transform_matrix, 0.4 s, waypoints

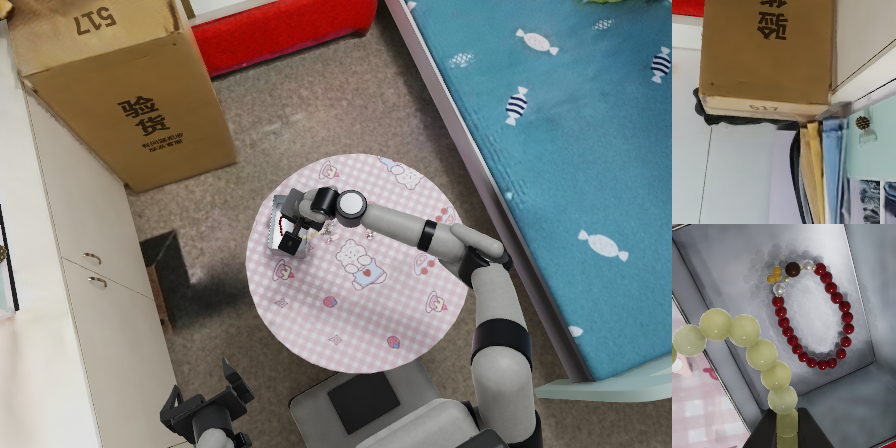R 543 -45 111, 17 16 -97, 77 60 23, 7. L 281 259 378, 78 -1 -62, -3 100 -4, 89. Camera 159 65 1291, 27 -15 -95, -48 -88 0
right matrix: -0.620 0.766 0.169 0.543 0.784 0.599 0.163 -0.045 0.024 0.234 -0.972 0.111; gripper: 0.007
left matrix: -0.620 -0.026 0.784 0.281 -0.049 0.999 -0.006 0.259 -0.783 -0.042 -0.620 0.378; gripper: 0.089

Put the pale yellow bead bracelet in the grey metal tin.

right matrix: -0.636 0.733 0.244 0.563 0.772 0.604 0.199 0.002 -0.001 0.315 -0.949 0.097; gripper: 0.000
